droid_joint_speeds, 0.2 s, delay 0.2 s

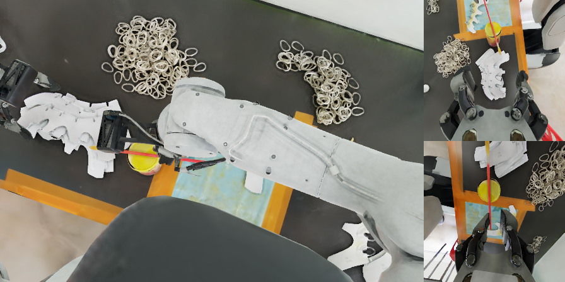R joints 5 -92 -16 -86 -6 -15 58, 289 154 154, -9 29 -95, 96 26 -1, 22. L joints -8 4 31 -94 96 -57 52, 254 375 186, -2 -74 -67, -100 3 0, 90. Camera 181 7 1038, 16 7 -98, 38 -92 0

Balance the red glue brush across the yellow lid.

[0.10, 0.27, 0.01, -0.01, 0.02, -0.27, 0.00, 0.81, 0.00, 0.00, 0.00, 0.00, 0.00, 0.00, 0.00, 0.25]
